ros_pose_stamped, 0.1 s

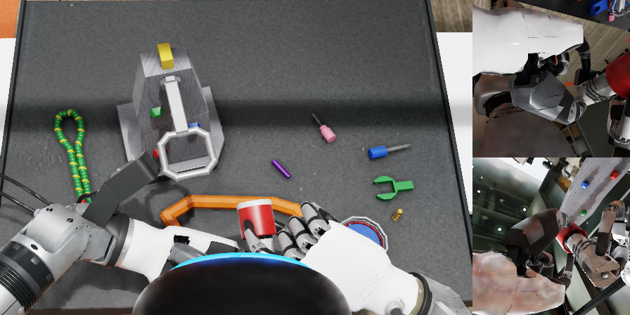R 234 -32 183, 66 70 -29, -29 58 76, 37, tips 5 75 184, -5 128 180, -14 82 116, -32 84 115, -51 89 116. L 172 -38 163, -45 -79 42, -26 57 78, 28, tips -3 -76 183, -12 -122 179, -21 -81 116, -38 -83 114, -56 -87 113. Camera 2 17 861, 42 -3 -91, -1 -100 3
right_pose: {position: {x: 0.2342, y: -0.0322, z: 0.1832}, orientation: {x: 0.039, y: 0.801, z: 0.454, w: 0.388}}
right_gripper: {position: 0.0366}
right_thumb: {thumb_x: 0.0052, thumb_y: 0.0746, thumb_z: 0.1836}
right_index: {index_x: -0.0052, index_y: 0.1283, index_z: 0.1804}
right_middle: {middle_x: -0.0145, middle_y: 0.0816, middle_z: 0.1159}
right_ring: {ring_x: -0.0320, ring_y: 0.0837, ring_z: 0.1149}
right_little: {little_x: -0.0506, little_y: 0.0886, little_z: 0.1161}
left_pose: {position: {x: 0.1719, y: -0.0378, z: 0.1632}, orientation: {x: 0.466, y: -0.272, z: 0.004, w: 0.842}}
left_gripper: {position: 0.0276}
left_thumb: {thumb_x: -0.0028, thumb_y: -0.0762, thumb_z: 0.1831}
left_index: {index_x: -0.0122, index_y: -0.1219, index_z: 0.1789}
left_middle: {middle_x: -0.0209, middle_y: -0.0811, middle_z: 0.1159}
left_ring: {ring_x: -0.0377, ring_y: -0.0826, ring_z: 0.1137}
left_little: {little_x: -0.0557, little_y: -0.0872, little_z: 0.1127}

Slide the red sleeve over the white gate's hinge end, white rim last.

right_pose: {position: {x: 0.2321, y: -0.0336, z: 0.1813}, orientation: {x: 0.039, y: 0.803, z: 0.451, w: 0.388}}
right_gripper: {position: 0.0000}
right_thumb: {thumb_x: 0.0052, thumb_y: 0.0740, thumb_z: 0.1838}
right_index: {index_x: -0.0052, index_y: 0.1280, index_z: 0.1803}
right_middle: {middle_x: -0.0144, middle_y: 0.0817, middle_z: 0.1157}
left_pose: {position: {x: 0.1720, y: -0.0378, z: 0.1634}, orientation: {x: 0.466, y: -0.272, z: 0.004, w: 0.842}}
left_gripper: {position: 0.0000}
left_thumb: {thumb_x: -0.0027, thumb_y: -0.0755, thumb_z: 0.1833}
left_index: {index_x: -0.0122, index_y: -0.1218, index_z: 0.1789}
